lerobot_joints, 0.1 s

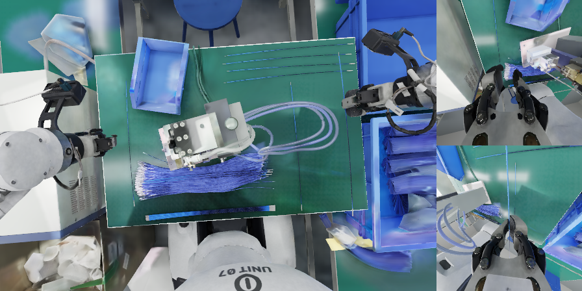R joints -122 33 110 -100 58 6 56, 382 -266 166, 0 50 -87, 0 -87 -50, 2. L joints 115 27 -110 -122 -44 29 -45, 340 270 170, 12 -19 -97, -1 -98 19, 18. Camera 310 25 750, 0 0 -100, -8 -100 0
{"right_j1.pos": -122.3, "right_j2.pos": 33.0, "right_j3.pos": 110.4, "right_j4.pos": -100.1, "right_j5.pos": 57.8, "right_j6.pos": 5.5, "right_j7.pos": 56.0, "right_grip.pos": 1, "left_j1.pos": 114.6, "left_j2.pos": 27.1, "left_j3.pos": -110.3, "left_j4.pos": -122.5, "left_j5.pos": -44.2, "left_j6.pos": 28.5, "left_j7.pos": -44.5, "left_grip.pos": 15}

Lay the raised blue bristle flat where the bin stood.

{"right_j1.pos": -125.9, "right_j2.pos": 32.6, "right_j3.pos": 109.9, "right_j4.pos": -101.6, "right_j5.pos": 56.5, "right_j6.pos": 4.3, "right_j7.pos": 51.3, "right_grip.pos": 0, "left_j1.pos": 119.6, "left_j2.pos": 29.5, "left_j3.pos": -111.1, "left_j4.pos": -123.7, "left_j5.pos": -44.1, "left_j6.pos": 30.9, "left_j7.pos": -38.7, "left_grip.pos": 15}
